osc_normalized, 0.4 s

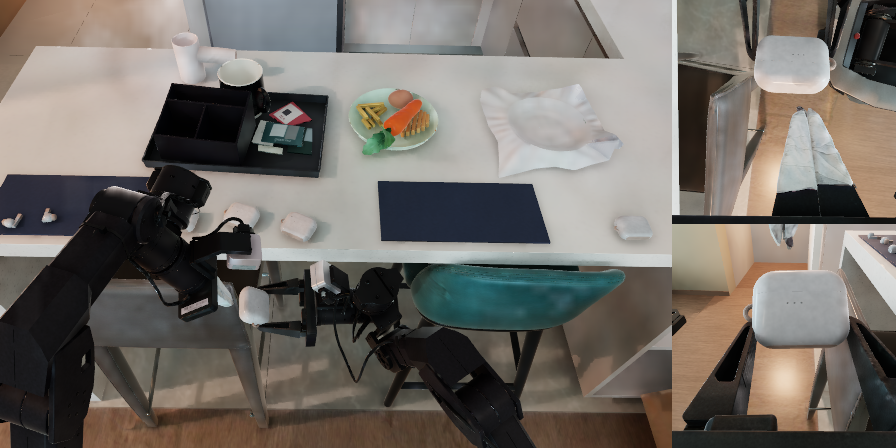R 380 135 35, -15 99 7, 99 15 1, 59. L 365 182 88, 10 -40 -91, -97 -23 0, 0. Camera 5 15 751, 61 2 -79, 6 -100 2

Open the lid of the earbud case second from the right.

[-0.031, 0.079, -0.021, 0.023, 0.004, 0.060, 0.63, 0.000, 0.000, 0.000, 0.000, 0.000, 0.000, 1.00]
